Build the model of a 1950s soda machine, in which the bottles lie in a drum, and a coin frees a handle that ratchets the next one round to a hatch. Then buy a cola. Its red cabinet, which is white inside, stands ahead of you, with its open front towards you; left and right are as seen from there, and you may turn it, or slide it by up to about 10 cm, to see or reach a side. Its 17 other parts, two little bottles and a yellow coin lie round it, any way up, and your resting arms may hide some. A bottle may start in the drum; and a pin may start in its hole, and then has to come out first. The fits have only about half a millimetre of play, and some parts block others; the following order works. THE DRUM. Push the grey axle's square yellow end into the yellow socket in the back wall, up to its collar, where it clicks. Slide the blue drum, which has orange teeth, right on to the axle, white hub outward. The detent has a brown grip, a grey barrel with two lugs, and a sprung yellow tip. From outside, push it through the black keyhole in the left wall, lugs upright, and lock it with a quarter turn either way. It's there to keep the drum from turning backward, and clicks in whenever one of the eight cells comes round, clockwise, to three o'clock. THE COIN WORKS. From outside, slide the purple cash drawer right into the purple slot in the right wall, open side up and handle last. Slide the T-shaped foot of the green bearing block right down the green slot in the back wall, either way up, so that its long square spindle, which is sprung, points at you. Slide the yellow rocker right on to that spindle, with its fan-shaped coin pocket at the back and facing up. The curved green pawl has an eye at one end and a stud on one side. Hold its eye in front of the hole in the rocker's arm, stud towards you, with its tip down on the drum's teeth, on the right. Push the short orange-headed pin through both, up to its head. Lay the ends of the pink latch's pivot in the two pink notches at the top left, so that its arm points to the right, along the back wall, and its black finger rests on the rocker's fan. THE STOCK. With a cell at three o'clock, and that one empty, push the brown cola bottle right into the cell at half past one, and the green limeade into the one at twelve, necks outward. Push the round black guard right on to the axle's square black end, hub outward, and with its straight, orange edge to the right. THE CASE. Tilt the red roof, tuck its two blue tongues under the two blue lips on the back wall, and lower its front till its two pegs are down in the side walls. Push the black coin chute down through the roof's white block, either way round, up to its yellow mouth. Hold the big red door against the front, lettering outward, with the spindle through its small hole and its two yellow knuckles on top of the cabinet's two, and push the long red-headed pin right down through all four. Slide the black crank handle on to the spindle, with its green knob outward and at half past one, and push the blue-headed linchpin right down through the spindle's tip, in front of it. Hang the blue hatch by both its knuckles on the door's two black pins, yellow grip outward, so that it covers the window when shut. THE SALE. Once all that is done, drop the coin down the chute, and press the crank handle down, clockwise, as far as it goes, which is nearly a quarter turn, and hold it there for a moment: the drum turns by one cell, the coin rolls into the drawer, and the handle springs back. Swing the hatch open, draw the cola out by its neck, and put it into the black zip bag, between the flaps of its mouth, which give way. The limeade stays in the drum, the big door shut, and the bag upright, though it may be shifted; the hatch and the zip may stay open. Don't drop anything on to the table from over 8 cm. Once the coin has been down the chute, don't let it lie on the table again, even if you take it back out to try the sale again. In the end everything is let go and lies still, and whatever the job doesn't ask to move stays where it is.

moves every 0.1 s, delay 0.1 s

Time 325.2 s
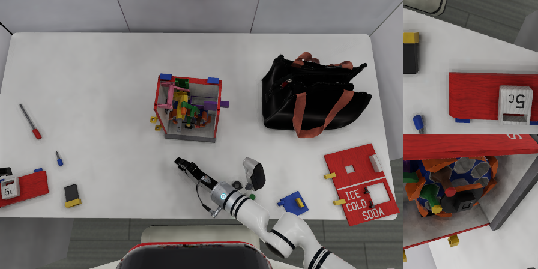C575 R482703285430545555527588462024e577638211 L364695276496598517404502471055e375581220

L495500499
L497500498
L498500498
L498500498
L499501498
L499501498
L499501498
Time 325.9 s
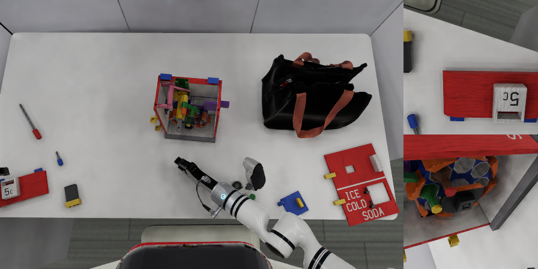C575 R482703285430545555527588462024e577638211 L362694276495598518404500471055e375581220

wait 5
L502511492
L504520486
L505523482
L503512491
L502511495
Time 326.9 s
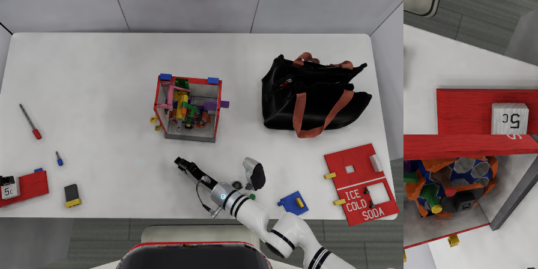C575 R482703285430545555527588462024e577638211 L363701271494598517404499472055e375584218

L502512496
L503513493
L501511495
L500509497
L501506498
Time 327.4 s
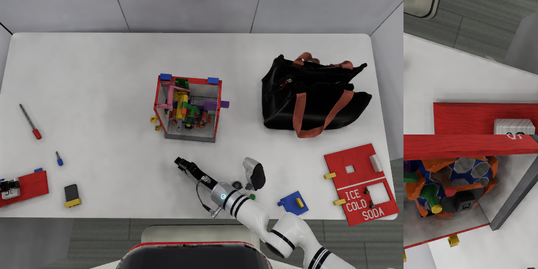C575 R482703285430545555527588462024e577638211 L364706268494598517404499472055e375587217

L501505499
L500505501
L500506501
L500506502
L501505502
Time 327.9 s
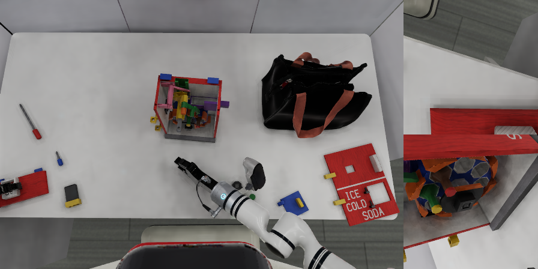C575 R482703285430545555527588462024e577638211 L363709268494598517404499471055e375589217

L501502502501500500460
L501501502501501500460
L500500501500500500460
L501501500500500499460
L501501500500500500460
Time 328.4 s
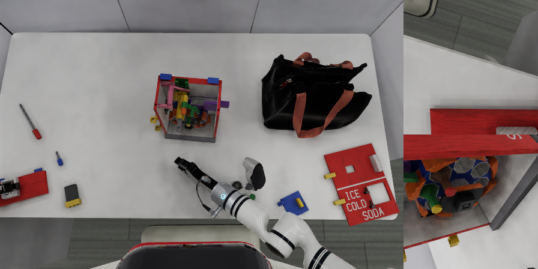C575 R482703285430545555527588462024e577638211 L363710269494598518404499472042e376590217

L500501500500499500460
L500500500
hold
hold
hold
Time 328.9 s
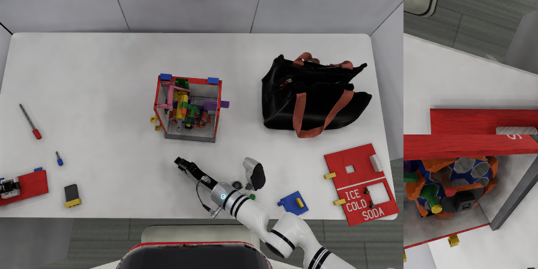C575 R482703285430545555527588462024e577638211 L363710269494598518404499472042e376590217

R496485505502503506500 L500496499
R492471509504506511500 L500491500
R493474508504506510500 L499490502
R492471509504506511500 L501480504
R490464511505507513500 L504470504
R489458512506508516500 L507457507501501501490
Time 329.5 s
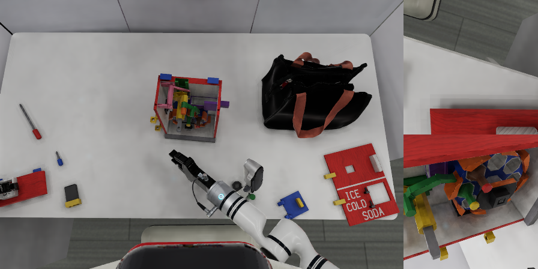C575 R479691289429530564509594466024e573639207 L365704268495598517404500472042e375585217

R489458512506508516500 L511450508
R489459512506508516500 L519449512501503501490
R488458512506507517500 L525451514500504501490
R492475507503504510500 L527460515500503501490
R497492503501501503500 L524467514501503501490
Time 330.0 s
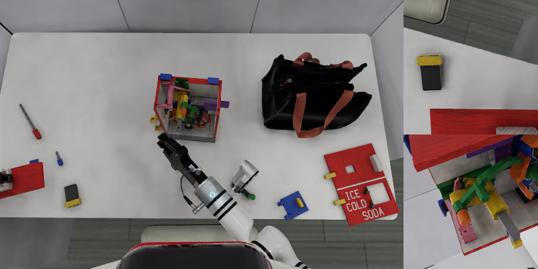C575 R474670295433504574479595477024e565641204 L375682272495599516403500475042e376567217

L523471513501504501490e504485503
L513481509e502493501
L515484509
L520480509500502500490
L527474516501504500490
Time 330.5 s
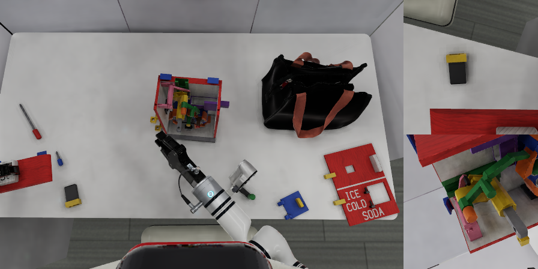C575 R473670295433502575478595477024e564641204 L384673274495599516403499477042e377561219

L517482511
L520483510501503500490
Re504500506 L525480511
Re505500506 L531477515501503500490
L530478515500504500490
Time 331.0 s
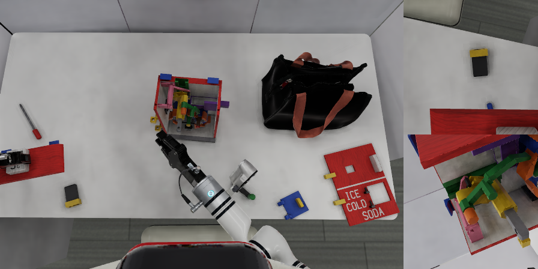C575 R473669295434502575478595477024e565641205 L397662280495599516402498481042e379557224

L532479514500504499490
L534479515501504499490
L523486511501503499490
L524487510501503499490
L528485510500502500490
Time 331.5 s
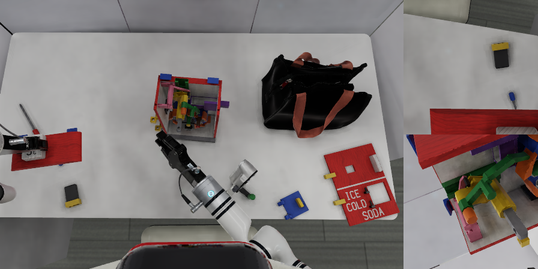C575 R473670295434502575478595477024e566641205 L409653285496599515401498486042e381557233

L536482514500504499490
L524488510501503499490
Re504500506 L523490509501503499490
Re505500507 L528488510500503500490
L536485514500504499490
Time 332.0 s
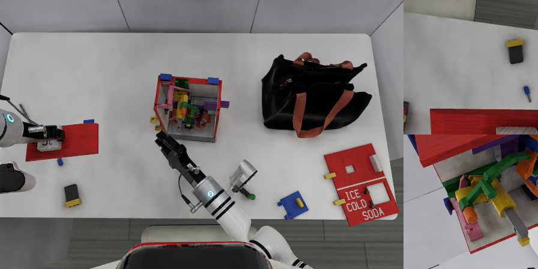C575 R473670295434502575478595477024e566641206 L421647290497599515401498489042e385558243

L536486513500504499490
L536487512500504499490
L537488512500504499490
L526492508500503499490e516505520
L526493508500503499490e518506520
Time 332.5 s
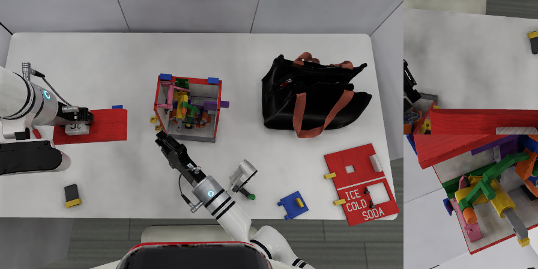C575 R473670295434502575478595477024e567641207 L437641296498599515400499494042e395559257

L530493511500503500490
L538491515501504500490
Re503500506 L524494509
Re504500507 L525495510501503499490
L529496512500503500490
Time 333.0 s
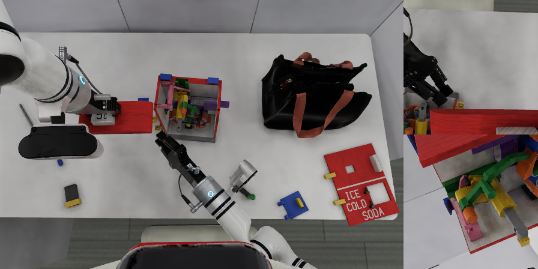C575 R473670295434502575478595477024e567641208 L450638300499599514400499498042e405561266

L538495514500504499490
L524497508
L523499509501502500490
L529501512501503500490
L538501513501504499490
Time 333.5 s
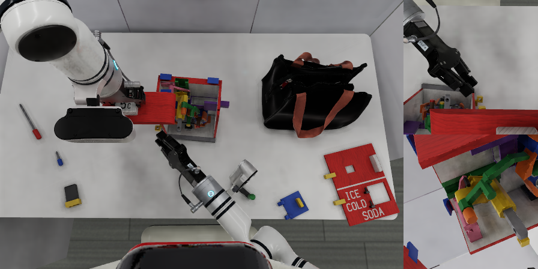C575 R473670295434502575478595477024e568641209 L463638305499599513400499502042e416562272

L524501508
L523505508500503500490
L527510511
Re503500506 L533512511500503499490
Re503500507 L522507507501503499490
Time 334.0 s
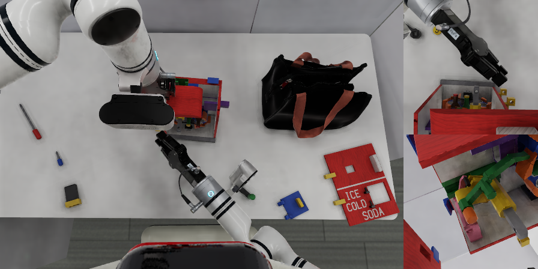C575 R473670295434502575478595477024e568641209 L477641310500599512400499506042e429564276

L514509505
L512512506501501500490
L510510504e509511503
L508508503e506511502
L506509503
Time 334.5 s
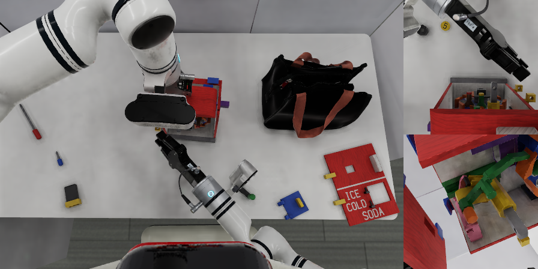C575 R473670295434502575478595477024e569641210 L483646312500599513400499509042e436568278

L505509503
L505507503
L503506502
L502506502500501499490
L501506503
